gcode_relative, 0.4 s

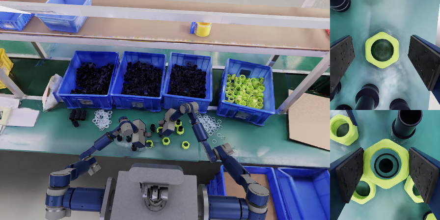R 494 13 86, 4 41 -91, 100 -9 0, 47. L 419 85 57, 5 -40 -91, -100 -10 -1, 61. Camera -110 -19 1246, 55 1 -84, 5 -100 3

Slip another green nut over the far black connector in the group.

T1 G91 G1 X0.8 Y-1.1 Z-3.4 A-0.6 B0.2 C0.1 S41.5
T2 G91 G1 X-0.6 Y-0.5 Z-16.4 A0.0 B0.0 C0.0 S61.7
